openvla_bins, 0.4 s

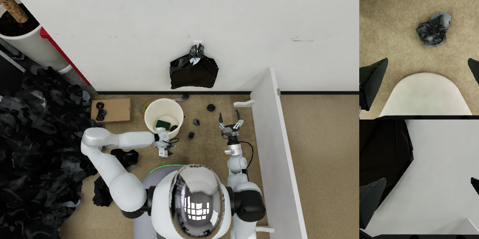R 277 -47 1167, -13 -98 12, 79 -18 -59, 100. L -93 204 1425, 5 33 94, -100 5 4, 96. Camera 1557, 0 -33 -95

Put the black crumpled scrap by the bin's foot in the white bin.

128 128 128 128 128 128 255 126 141 153 127 127 138 246
